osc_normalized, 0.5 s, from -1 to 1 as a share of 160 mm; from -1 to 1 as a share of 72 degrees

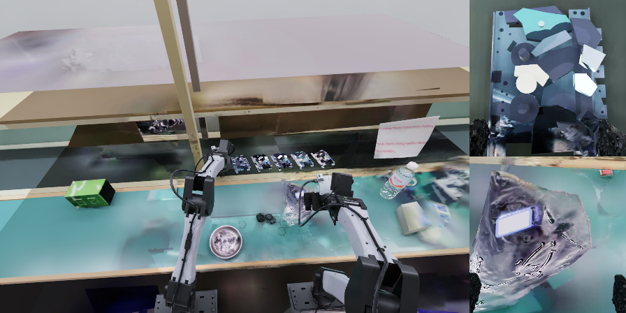R 304 -293 133, 61 -2 -79, 0 -100 3, 93. L 607 105 15, 53 11 -84, 21 -98 0, 78. Camera -118 49 854, 69 -3 -72, -6 -100 -3

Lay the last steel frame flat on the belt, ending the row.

[-0.001, -0.002, 0.000, 0.000, 0.000, 0.000, -1.00, -0.002, -0.006, 0.013, 0.003, 0.005, 0.002, -1.00]
